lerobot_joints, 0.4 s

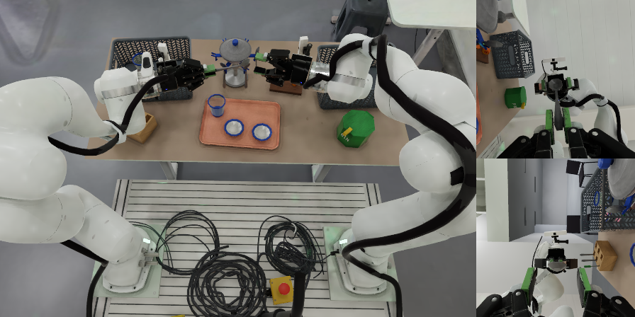R joints 7 -5 13 -138 116 114 -46, 498 -33 272, 27 96 0, 0 0 -100, 50. L joints -33 -14 23 -146 -105 114 49, 469 110 270, 26 -97 0, 0 0 100, 12. Camera -226 25 1047, 45 0 -89, 1 -100 1
{"right_j1.pos": 6.7, "right_j2.pos": -5.0, "right_j3.pos": 12.9, "right_j4.pos": -138.0, "right_j5.pos": 115.7, "right_j6.pos": 113.9, "right_j7.pos": -45.7, "right_grip.pos": 61, "left_j1.pos": -33.3, "left_j2.pos": -14.3, "left_j3.pos": 22.9, "left_j4.pos": -146.3, "left_j5.pos": -104.8, "left_j6.pos": 113.7, "left_j7.pos": 48.6, "left_grip.pos": 15}

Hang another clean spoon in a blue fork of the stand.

{"right_j1.pos": 8.1, "right_j2.pos": -3.1, "right_j3.pos": 14.8, "right_j4.pos": -135.8, "right_j5.pos": 118.1, "right_j6.pos": 116.5, "right_j7.pos": -46.5, "right_grip.pos": 61, "left_j1.pos": -33.4, "left_j2.pos": -14.3, "left_j3.pos": 22.9, "left_j4.pos": -146.3, "left_j5.pos": -104.7, "left_j6.pos": 113.8, "left_j7.pos": 48.6, "left_grip.pos": 0}
